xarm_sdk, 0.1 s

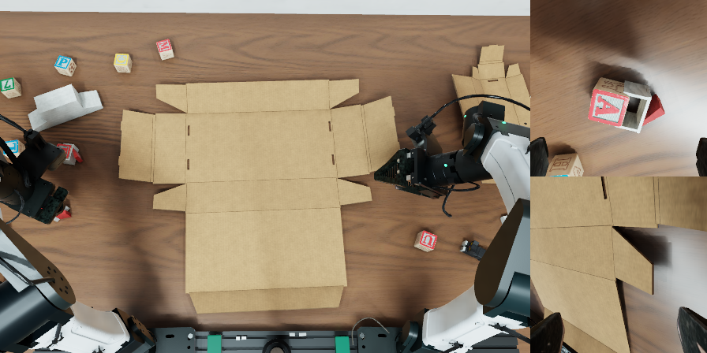R 305 -221 100, 8 63 -77, -5 -77 -63, 69. L 269 449 85, 8 4 -100, -41 -91 -7, 89. Camera 40 41 903, 32 -2 -95, 0 -100 2
right.set_servo_cartesian([305.1, -221.2, 100.1, -140.8, -1.8, -5.2])
right.set_gripper_position(626)
left.set_servo_cartesian([268.6, 449.1, 85.4, -176.0, -3.4, -24.3])
left.set_gripper_position(809)

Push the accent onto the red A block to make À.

right.set_servo_cartesian([305.1, -221.2, 100.0, -140.7, -1.8, -5.2])
right.set_gripper_position(635)
left.set_servo_cartesian([267.0, 447.5, 79.3, -179.3, 0.3, -38.2])
left.set_gripper_position(813)
